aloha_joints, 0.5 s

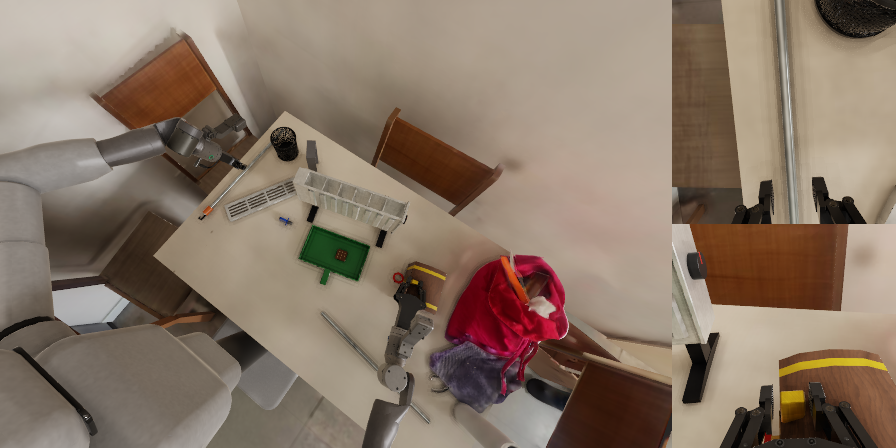R joints -8 55 -21 -93 52 -12 -2, 515 -330 102, 95 24 -17, 24 -97 -2, 27. L joints -88 59 107 -79 -122 48 28, 516 375 62, 31 -1 -95, -1 -100 0, 30. Camera 353 -161 871, 22 16 -96, 58 -81 0
[-1.528, 1.025, 1.865, -1.379, -2.124, 0.843, 0.495, 0.42, -0.143, 0.964, -0.366, -1.632, 0.907, -0.207, -0.031, 0.38]

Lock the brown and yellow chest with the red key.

[-1.528, 1.025, 1.865, -1.379, -2.124, 0.843, 0.495, 0.41, -0.232, 1.056, -0.323, -1.728, 0.903, -0.218, -0.085, 0.48]
